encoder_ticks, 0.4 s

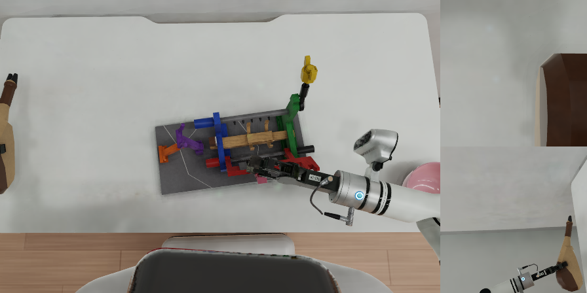R joints -10 107 -98 -81 122 79 -19, 239 -52 278, 27 96 -1, 0 -1 -100, 57. L joints -3 -70 95 63 -76 -59 -160, 313 539 121, 33 0 -94, -3 100 -1, 50. Camera 145 3 861, 22 1 -98, -2 -100 -2
1930,3260,928,1130,3433,2947,1828,57,2009,1252,3128,2767,1183,1379,225,50

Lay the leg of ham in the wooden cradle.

1930,3260,928,1130,3433,2947,1828,59,2038,1268,3086,2816,1092,1312,229,7
